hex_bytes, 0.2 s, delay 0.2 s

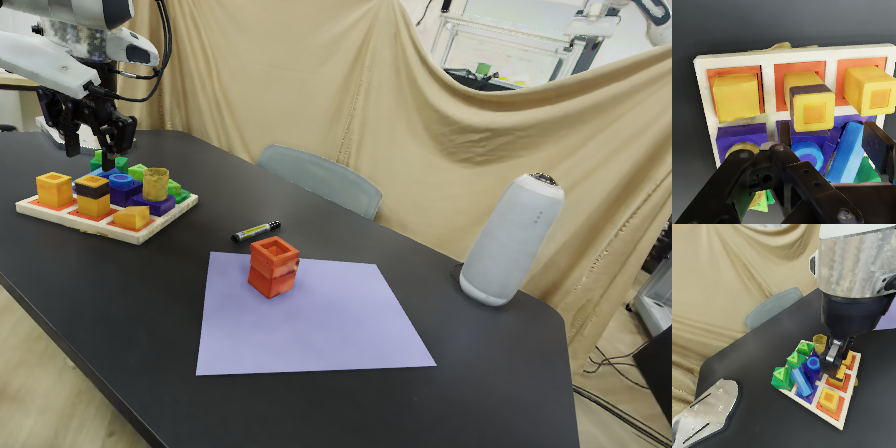R -354 233 543, -9 99 15, -99 -11 13, 57. Camera 347, 11 41 90, 97 -25 0

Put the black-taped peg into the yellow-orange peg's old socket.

7CD81A78D8358497E85CD
